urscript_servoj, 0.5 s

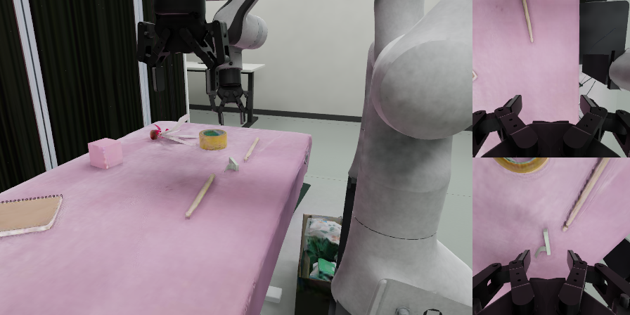R joints 7 4 -13 -139 18 130 -5, 439 -259 136, -16 24 -96, -86 -51 2, 55. L joints -1 -41 0 -153 0 112 44, 327 246 315, -1 0 -100, -100 1 1, 85. Camera 65 721 399, 32 -88 -35, -94 -35 1
servoj([0.1237, 0.0755, -0.2316, -2.4236, 0.3118, 2.2764, -0.0899]) # right
rq_move(90) # right
servoj([-0.0190, -0.7135, 0.0078, -2.6757, 0.0037, 1.9496, 0.7765]) # left
rq_move(0) # left

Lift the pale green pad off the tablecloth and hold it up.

servoj([0.1162, 0.1744, -0.2160, -2.3938, 0.3852, 2.2968, -0.2212]) # right
